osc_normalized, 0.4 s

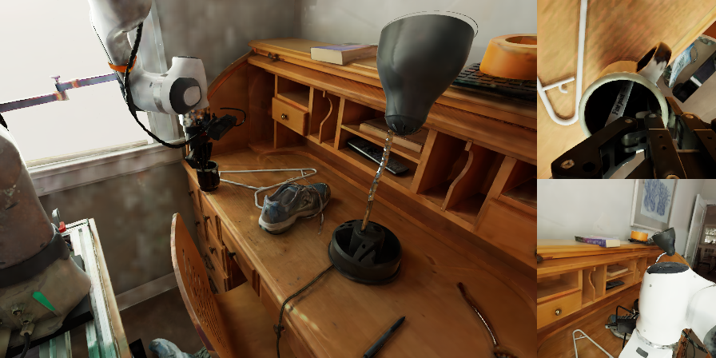R 422 239 80, 0 0 -100, -77 -64 0, 7. Camera 152 -532 547, 48 70 -53, 83 -56 0

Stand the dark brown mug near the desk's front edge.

[0.000, 0.000, 0.000, 0.000, 0.000, 0.000, 0.92]
